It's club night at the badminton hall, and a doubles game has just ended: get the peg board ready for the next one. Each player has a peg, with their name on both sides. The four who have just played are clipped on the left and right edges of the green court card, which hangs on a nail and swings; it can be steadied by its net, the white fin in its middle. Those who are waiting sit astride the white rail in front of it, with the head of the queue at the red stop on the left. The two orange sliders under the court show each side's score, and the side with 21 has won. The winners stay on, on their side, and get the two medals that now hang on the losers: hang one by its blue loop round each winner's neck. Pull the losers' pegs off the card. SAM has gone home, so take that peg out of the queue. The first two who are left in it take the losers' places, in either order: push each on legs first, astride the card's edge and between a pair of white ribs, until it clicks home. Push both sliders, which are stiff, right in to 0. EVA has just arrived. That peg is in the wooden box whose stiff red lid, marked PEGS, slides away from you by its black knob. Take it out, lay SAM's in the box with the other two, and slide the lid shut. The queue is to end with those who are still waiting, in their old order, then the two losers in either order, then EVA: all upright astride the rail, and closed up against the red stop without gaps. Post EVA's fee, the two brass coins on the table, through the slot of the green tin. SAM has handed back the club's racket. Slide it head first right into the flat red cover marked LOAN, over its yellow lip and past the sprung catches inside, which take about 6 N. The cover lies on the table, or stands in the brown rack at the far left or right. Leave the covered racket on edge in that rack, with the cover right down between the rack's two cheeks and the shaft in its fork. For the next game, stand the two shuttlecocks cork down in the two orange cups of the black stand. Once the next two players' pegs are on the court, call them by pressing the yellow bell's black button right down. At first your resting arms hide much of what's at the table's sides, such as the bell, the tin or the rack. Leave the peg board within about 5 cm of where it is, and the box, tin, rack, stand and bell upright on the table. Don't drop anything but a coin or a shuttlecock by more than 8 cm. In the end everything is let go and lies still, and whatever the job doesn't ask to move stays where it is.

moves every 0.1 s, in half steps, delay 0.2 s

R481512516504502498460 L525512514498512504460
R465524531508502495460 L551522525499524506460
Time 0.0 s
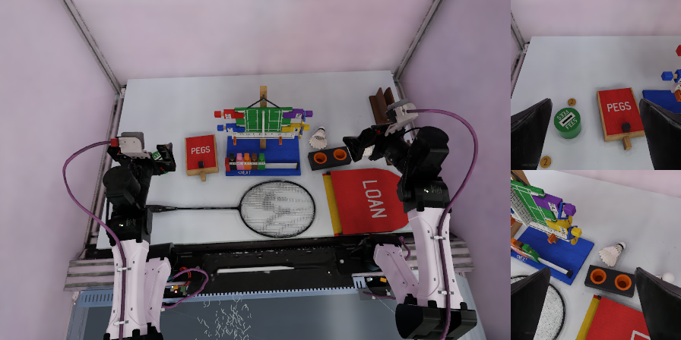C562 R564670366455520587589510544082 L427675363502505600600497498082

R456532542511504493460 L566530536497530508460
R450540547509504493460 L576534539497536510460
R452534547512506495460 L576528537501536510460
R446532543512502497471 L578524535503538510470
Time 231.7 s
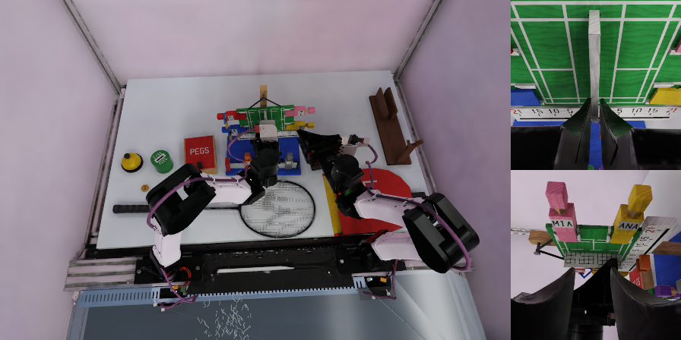C562 R529694381470499595508600503035 L504701392502501600600491498006

R587536546494550501500
R582540545492548499500
R582530543496546500500
R580518541498546502500
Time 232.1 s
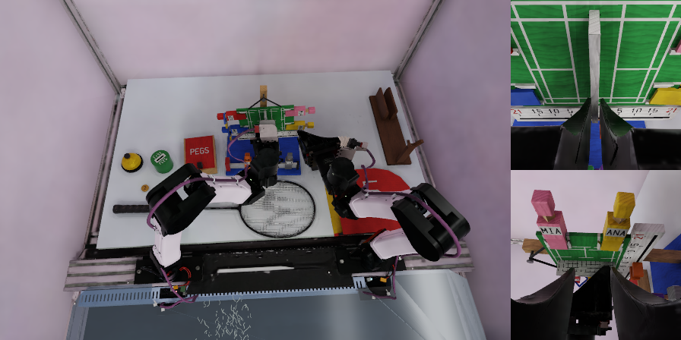C562 R530697383474500597508600502035 L504701392502501600600491498006

R580516543498546502500
R580514543498546500500
R582514541498546500500
R584514536498544500500
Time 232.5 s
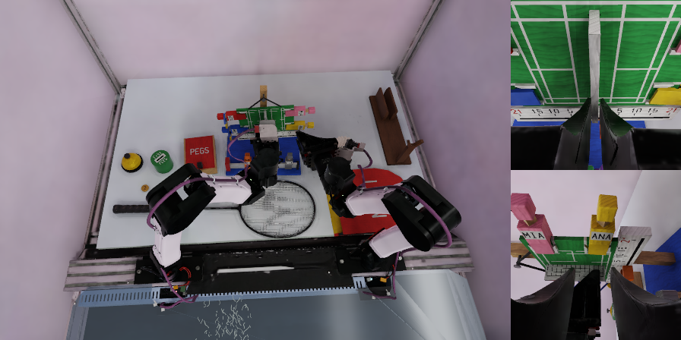C562 R530699385476500597509600502035 L504701392502501600600491498006

R583512532498544500500
R585508530498544500500
R585508528498544500500
R585510528496544500500
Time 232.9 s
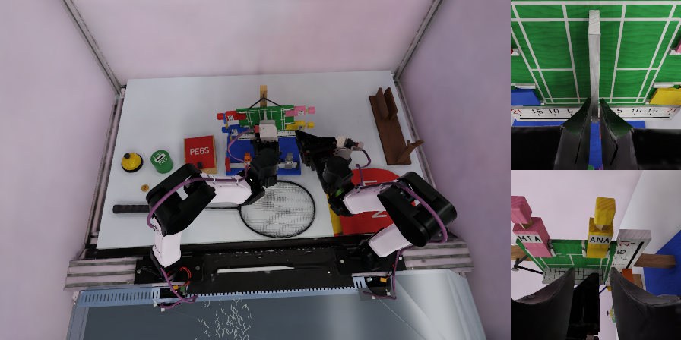C562 R530699386477500597508600502035 L504701392502501600600491498006

R585510528496544500500
R579510525496540500500
R566512518496534498500
R549512512496526498500
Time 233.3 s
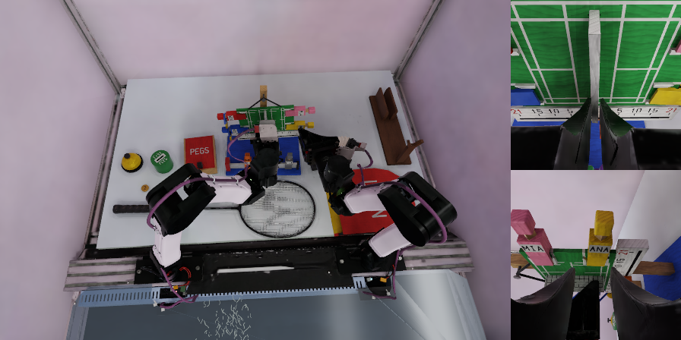C562 R534699388484500599508600501035 L504701392502501600600491498006

R537512507498522498500
R528510503498516498500
R520510500498512498500
R512510499498508498500
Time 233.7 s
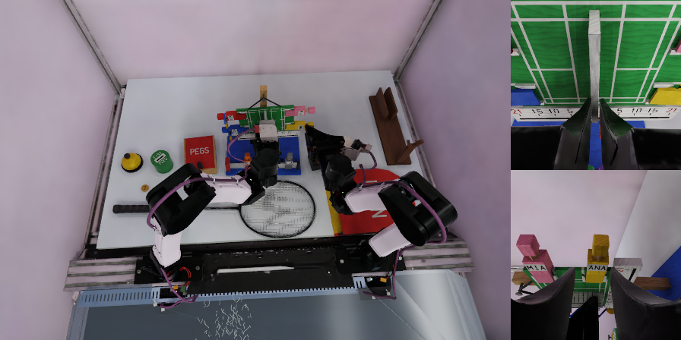C562 R539699390493500600508600500035 L504701392502501600600491498006

R506508497
R500504498
R496504498
R494502499
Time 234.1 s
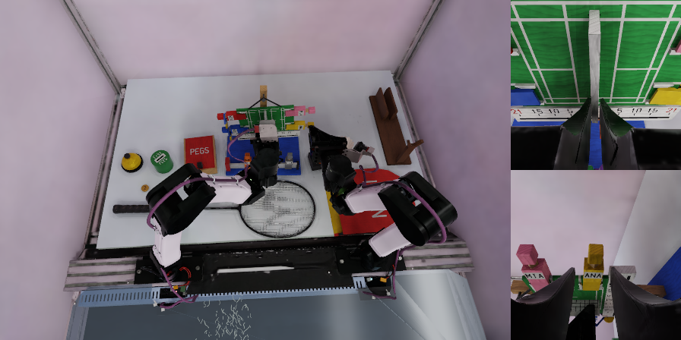C562 R541700390497501600508600499035 L504701392502501600600491498006

R494502499
R494502499
R496502500
hold
R495502513500496500512
R492502523500496500512
R491498529500496500509
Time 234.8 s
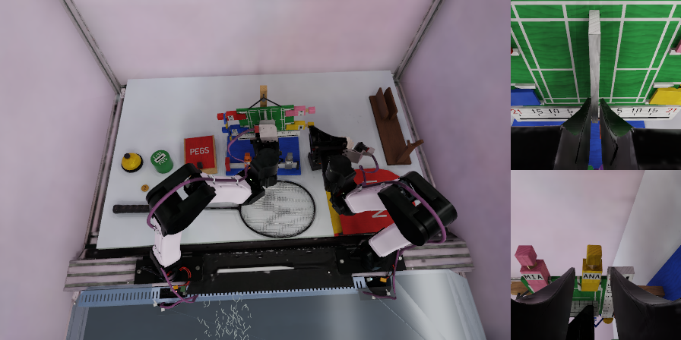C562 R541702390497502600509600498042 L504701392502501600600491498006

R490484527
R490472527509496505500
R492476527506498503500
R495480529506498503500
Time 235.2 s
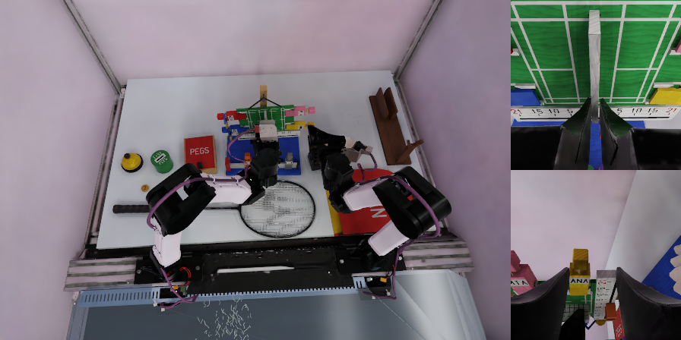C562 R540704392496504600510599496047 L504701392502501600600491498006

R495476531506498503500
R495474531506498503500
R494474527506498503500
R494476521506498503500
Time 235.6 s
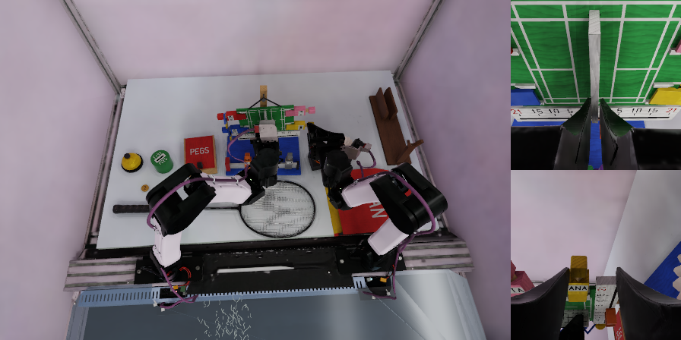C562 R541704395496504600510599496047 L504701392502501600600491498006

R493478515506498503500
R495480513506498503500
R495476513506500503500
R495474513506500503500
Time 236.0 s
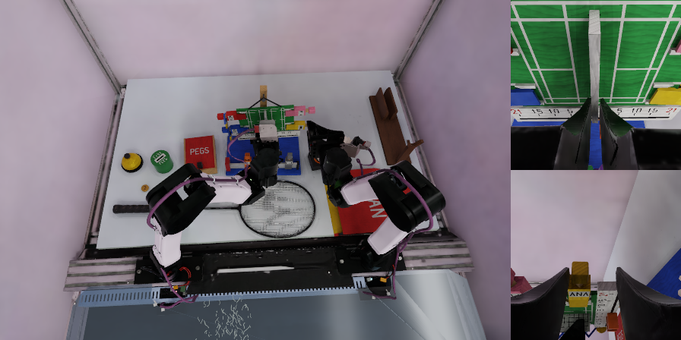C562 R540704396496504600510599496047 L504701392502501600600491498006

R497476510506500503500
R499484506
R500494502
hold
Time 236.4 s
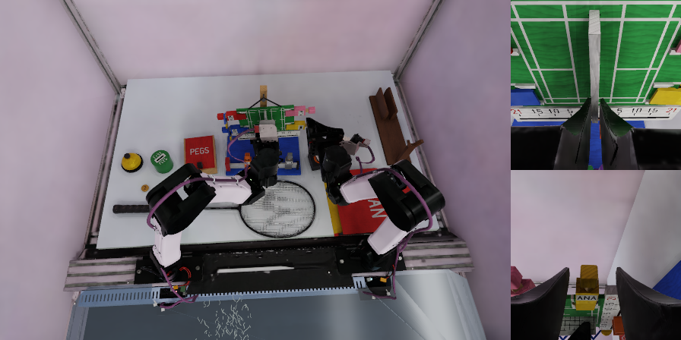C562 R540702398496502600509600498047 L504701392502501600600491498006

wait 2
R502498500
R508498499
R506498499
R506498497
R502498496
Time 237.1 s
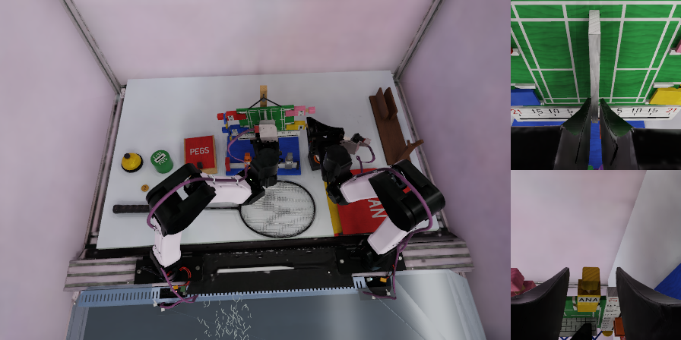C562 R540701398496502600509600499047 L504701392502501600600491498006

R502498496
R502498496
R502498496
R502498496
R502498496
R502498496
hold
R502504498
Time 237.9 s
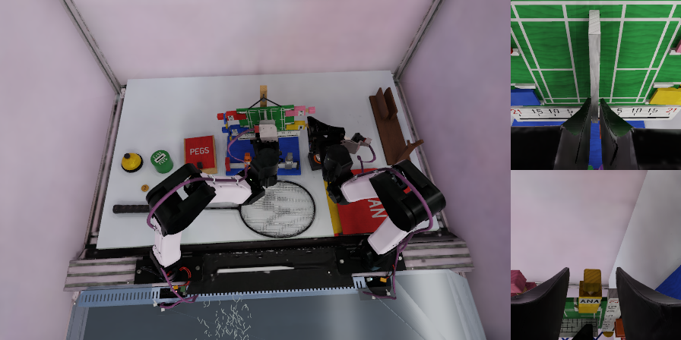C562 R540701398496501600508600499047 L504701392502501600600491498006

R502508498
R502508498
R502508498
R500506498
R500504500
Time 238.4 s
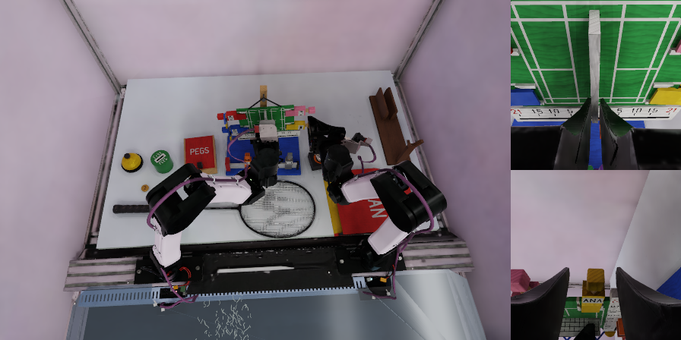C562 R541701398496501600508600499047 L504701392502501600600491498006

hold
R500504500500500498460
R500504500500500498460
R500504500500500500465
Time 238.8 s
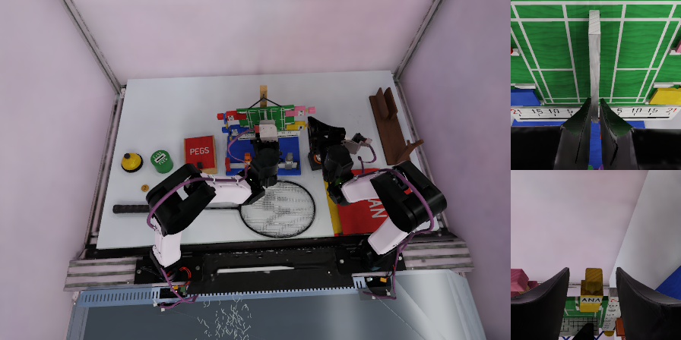C562 R541701398496501600508600499036 L504701392502501600600491498006

R500504500500500498485
R500504500500500498485
R500506500498500498485
R500506500
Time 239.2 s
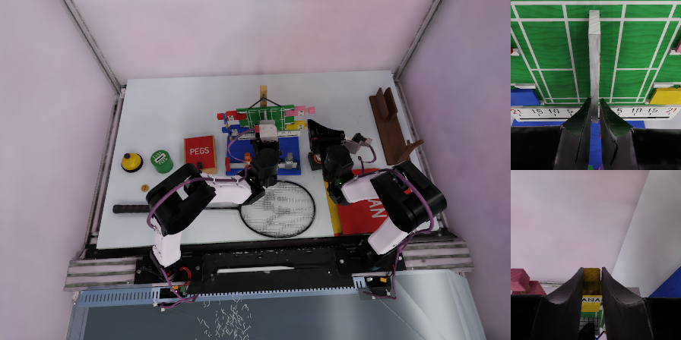C562 R541700397496501600508600500016 L504701392502501600600491498006

R500506500
R500506500
R500504500
R512504499498496498490
R524504498498494498490
R538502496498494498490
R552504497
R562506500496504496490
R560506502496508496490
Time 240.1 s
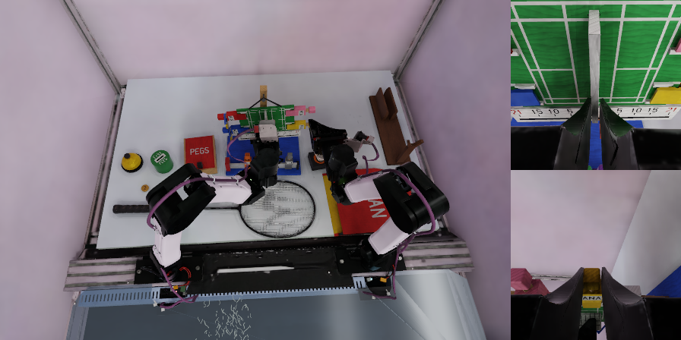C562 R543700397490500600507600501016 L505701392503501600599490498006

R546500502498506498490
R522488500
R516488495
R513488493
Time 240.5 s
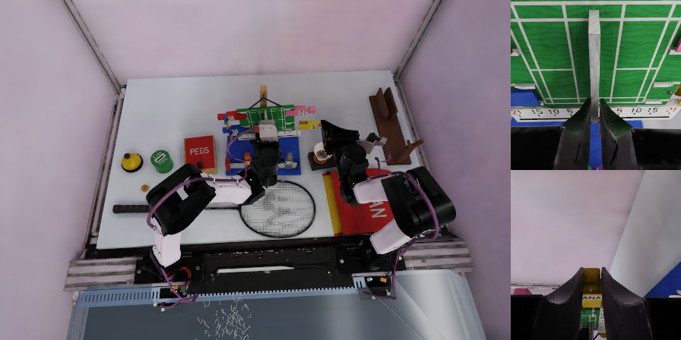C562 R553702398496503600510600498016 L505701392503501600599490498006

R513486491502500502490
R513480491
R513478491
R511482493
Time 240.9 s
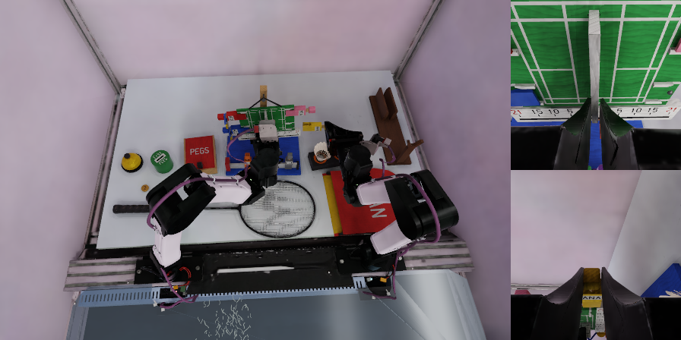C562 R555702396496503600510599497016 L505701392502501600599490498006

R506484495
R500486498
R498486498
R498486500
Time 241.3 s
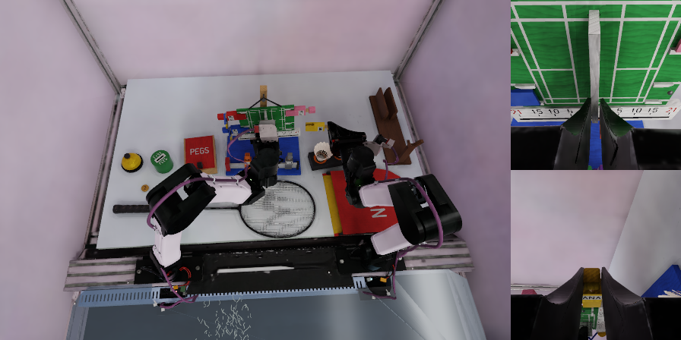C562 R556701396496503600510599497016 L505701392502501600599490498006

R498484500
R500486500
R500488500
R500492502
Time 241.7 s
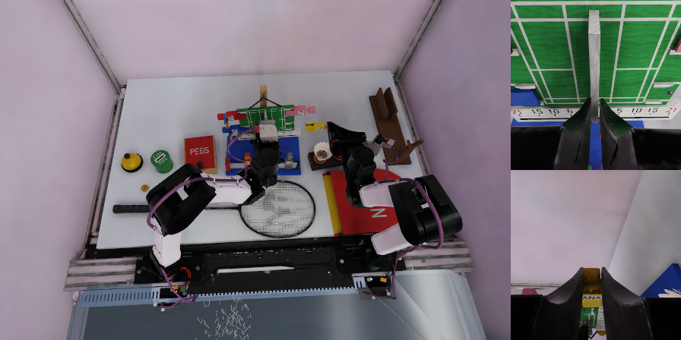C562 R556700395496503600510599498016 L505701392502501600599490498006

R500494502
R500494502
R500494502
R500494502
R500496502
R500496502
R500496502
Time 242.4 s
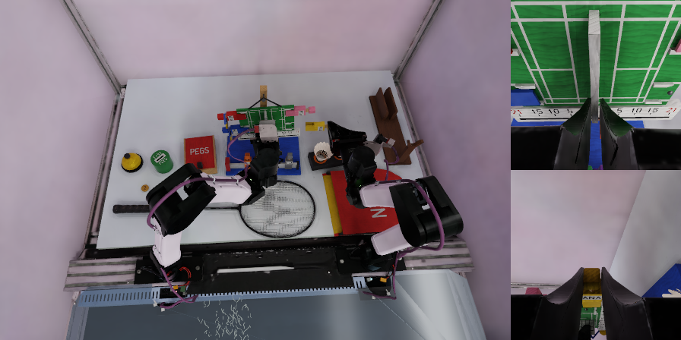C562 R556700395495502600510600498016 L505701392502501600599490498006

hold
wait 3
R498504496497500484490 L500500500500500500540
R495510490491500469490 L500500500500500500540
R492500483492500453490 L500502500500500500540
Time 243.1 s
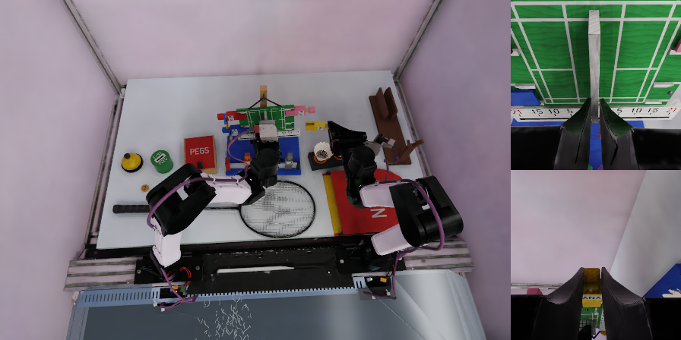C562 R556700395496503600509600498016 L504701392502501600599490498009

R490492479493500442490 L504506498498502502514
R488484477494502436490 L504508498498502502510
R488484477496504432490 L504508498498502502505
R484488477495508428490 L503508470
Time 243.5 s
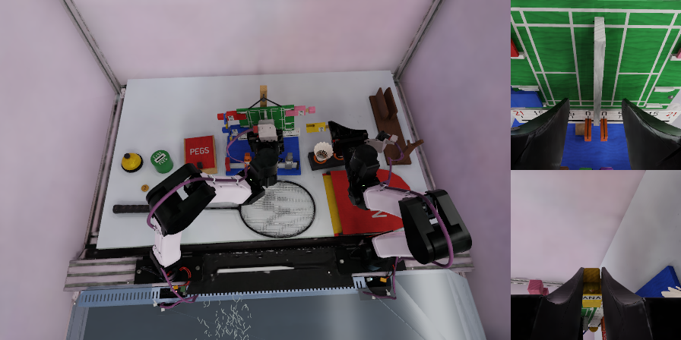C562 R555694392495502600531595499016 L504700392501500600599489499055

R482492478495512426490 L505508441
R474500480494512430490 L485526425486500499500
R470504483494512432490 L464542417476498498500
R479508486495514442490 L452542432474496496500
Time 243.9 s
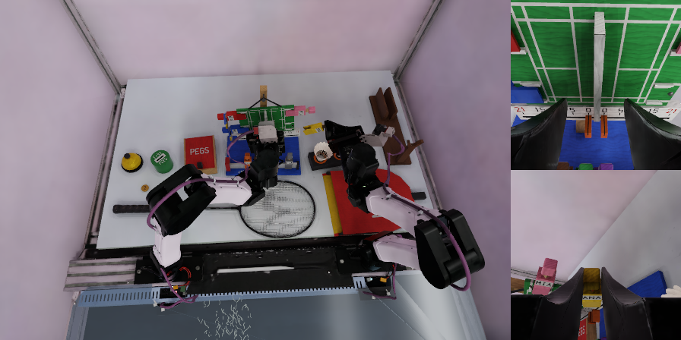C562 R550689389495501600553585502016 L505702388501501600600490499055

R475514486495512444490 L429548450467492495500
R469514487495512446490 L416564460460490498500
R465516487495510448490 L410574464456490502500
R457520490495508448490 L403572467454490500500
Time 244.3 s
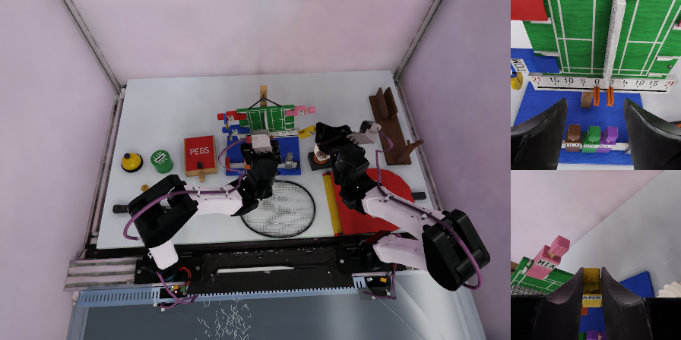C562 R544688386497502600571570501016 L498702380500511599599485502055

R459522488495508446490 L402574461452494498500
R461522490495508448490 L410576458452496498500
R461520488497508448490 L407574454449496497500
R463520489497508448490 L407574452449496495500
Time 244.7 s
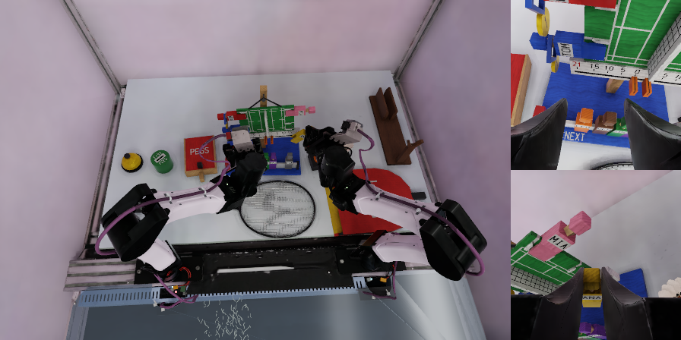C562 R534689384496503600585553502016 L483705378494529596598481511055

R465522489497508450490 L409576450449496495500
R465518489497508450490 L407576446447496495500
R467516487499508448490 L408574444447496493500
R469516489499508450490 L416572443449496493500
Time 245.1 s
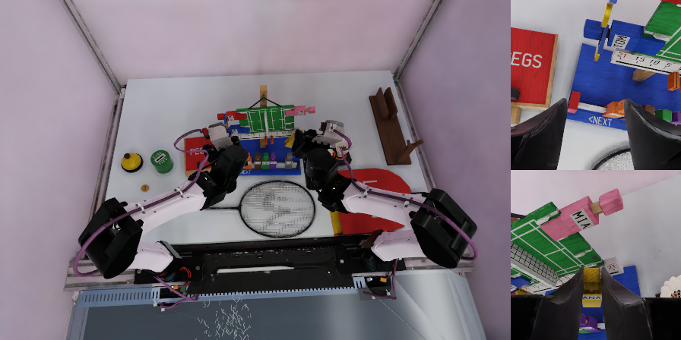C562 R527690382496504600594534502016 L469708375492545589596478519055

R471520489499508450490 L416570441449496493500
R473522488499508450490 L416570439449496491500
R475518488502506452490 L422568441451498492500
R469516487502504458490 L420562441453498492500
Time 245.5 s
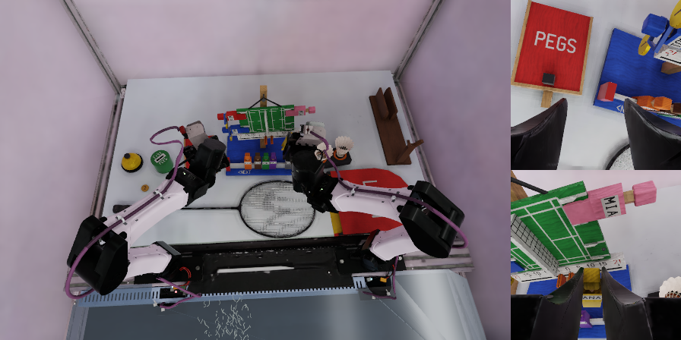C562 R521692381498505600599514502016 L455712372490560580593477529055

R465516487502502462490 L422560441453500492500
R461514488501502468490 L425556445453502494500
R474514498502504480490 L423552449453500492500
R491516509501506492490 L427546452455500490500
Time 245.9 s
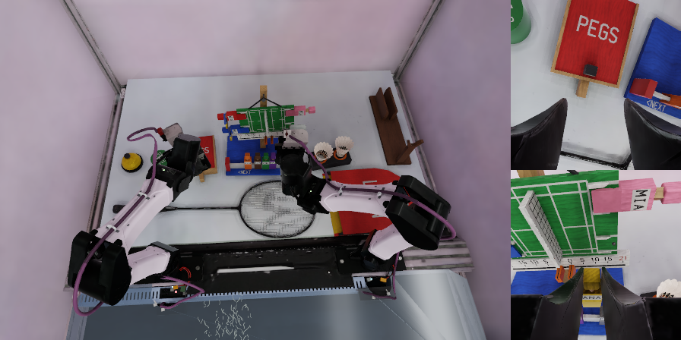C562 R516694380496505600600499504016 L440717367488573568589478540055

R503518516502508500490 L436536462459500490500
R505528512502506504490 L437536468459500488500
R503538510503506506490 L437538470457498486500
R503546506503506506490 L441538471459498486500
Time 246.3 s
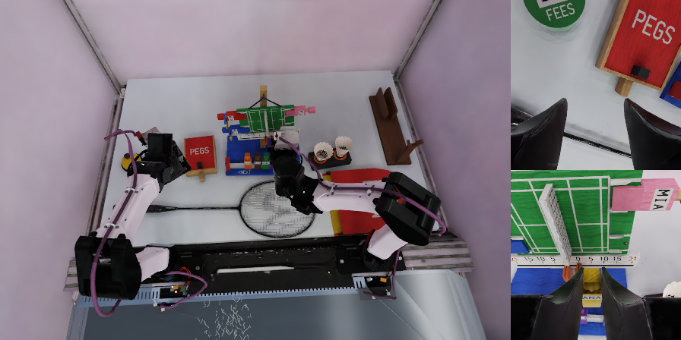C562 R514695381497503600600499503016 L427721364487583554585482549055

R506562501 L439538473457496486500
R510574499 L441538473454496484500
R514570499496504498490 L452534476458496484500
R514586497491504493490 L448538479458494482500
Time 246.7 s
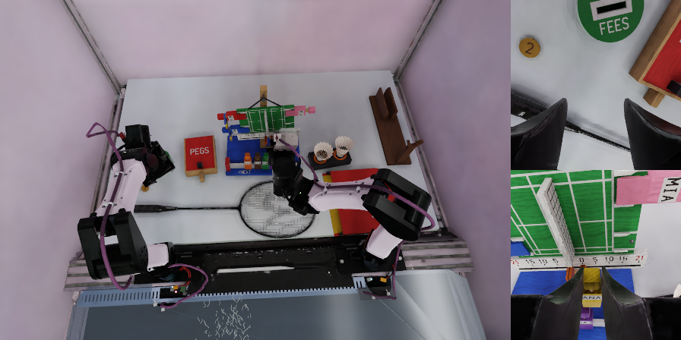C562 R513698382498500600600504502016 L415725364487591540581486557055

R513608493487502485490 L448538479456494482500
R513616493484502481490 L456532480460496482500
R513614491482500478490 L457534486464494483500
R511612489479496472490 L466534485468494483500
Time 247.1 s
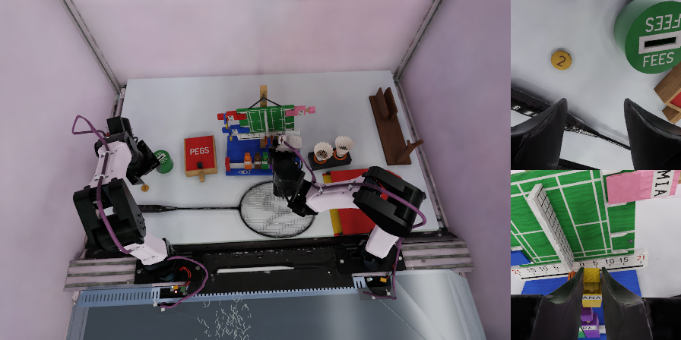C562 R514698383501495600599513500016 L403729365490597524576492564055

R509592487481496474490 L471532491472494484500
R507550491491498485490 L475530490477494486500
R507544489491498487490 L493522485481498488500
R507542491491498487490 L504524482485500489500
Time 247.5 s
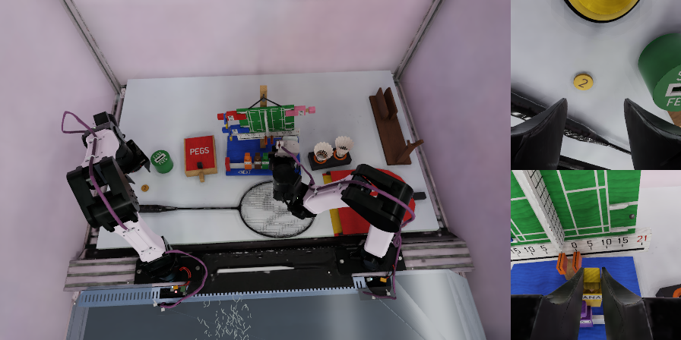C562 R514707383500501600600506500016 L395734367493599513573496569055

R507542491491498487490 L512526481487502489500
R507540491493498487490 L514530481487502489500
R505534491493500487490 L514534483489500491500
R504518496495500490490 L515534485491500491500
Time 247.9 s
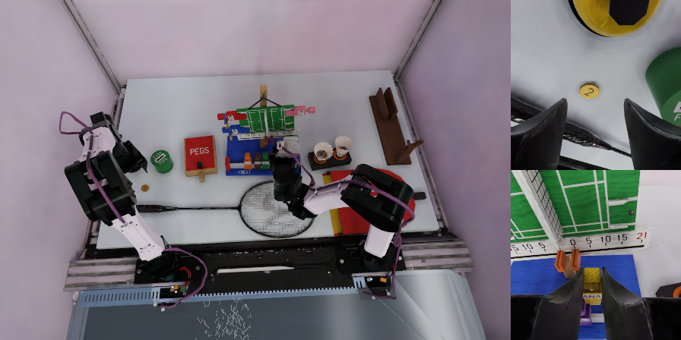C562 R515710382500503600600504500016 L394735367494599511573497569055

L513532485491500493500
R500494500 L514536483491500491500
R500492500 L516538478489500491500
R496482502505502506490 L518534476489500491500
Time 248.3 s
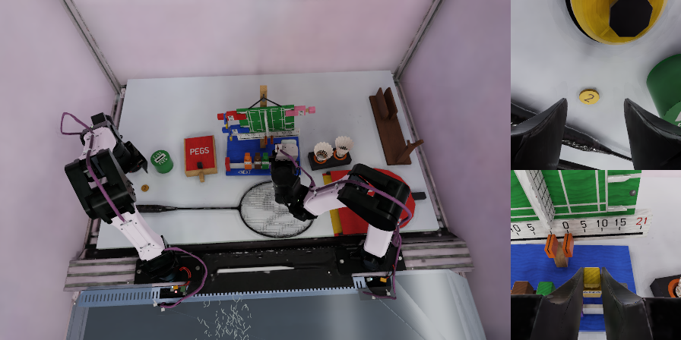C562 R516715382500507600600497500016 L393737368493599511573497568055

R494478503507500507490 L520530474489500491500
R494478503507500509490 L520528472489500489500
R494480503507500507490 L519526470487500489500
R494482503505500508490 L521526470487500489500
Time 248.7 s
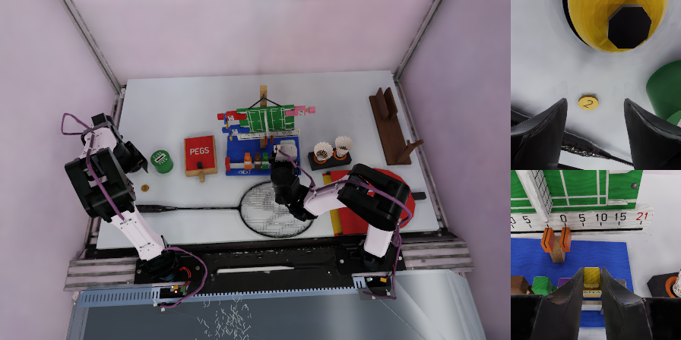C562 R516715382500507600600497500016 L393738369493599512573497569055

R496484502505500506490 L521526470487500489500
R496490502 L522524472489500491500
R498490502 L516514478491500493500
R498494500 L511504487495500494500
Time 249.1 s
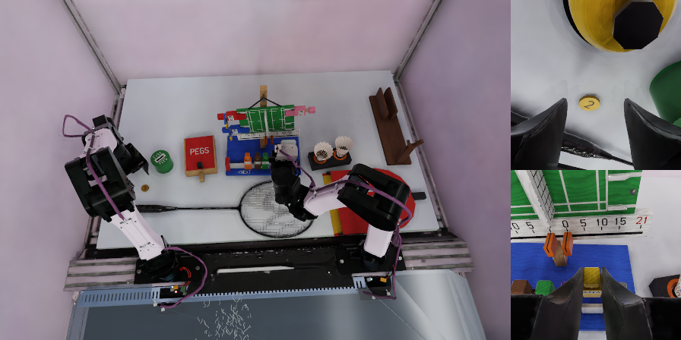C562 R516713382500505600600499500016 L394741366496600508573497569055

R498496500 L506498495
L502498498
hold
hold
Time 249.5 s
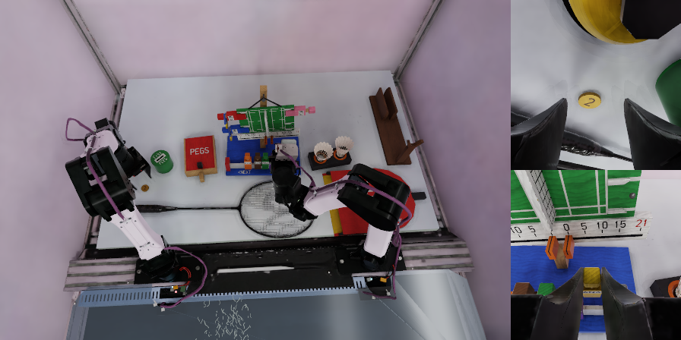C562 R516713382500505600600500500016 L396741365498600507573497569055

hold
L498498502
L498498502
L498498504
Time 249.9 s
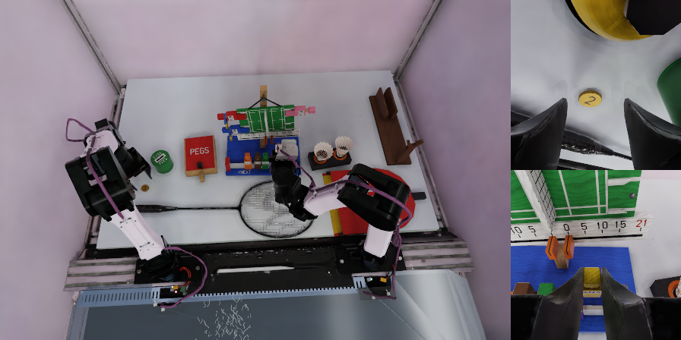C562 R516712382500504600600500500016 L396742364498600506573497569055

L498498502
L498498504
L498498502
R499500494 L498498498500500502489
R497496488 L499498494500500502489
R497496484 L499498490500500502491
R499496488 L499498490
R501496494 L501498490
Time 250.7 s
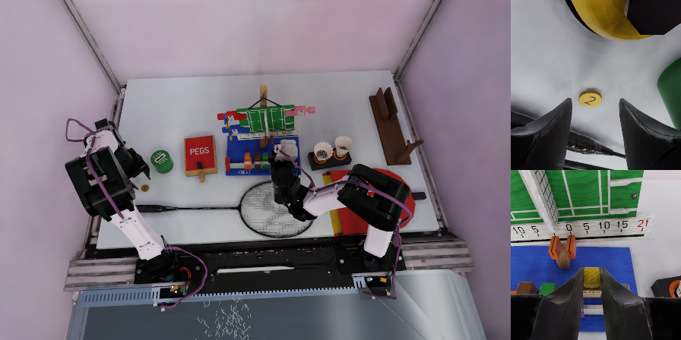C562 R515712381499504600600500501016 L396742364498600506572497569045

R504498498 L501498492
R504498500 L501498492
R504498500 L501498492
R504498500 L501498492
L499496494
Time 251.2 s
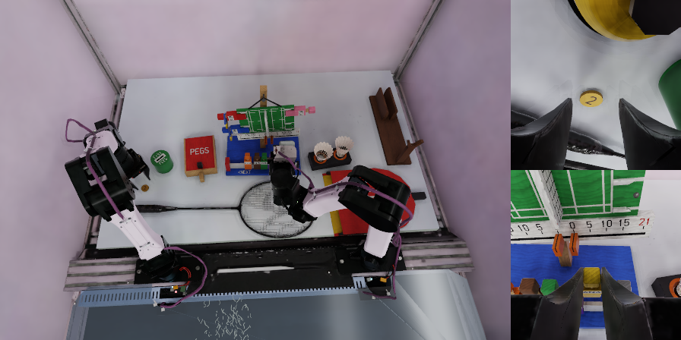C562 R514712380499504600600500501016 L396742363499600505572497569045

L496492500
L494490505
L497492506
L496496504
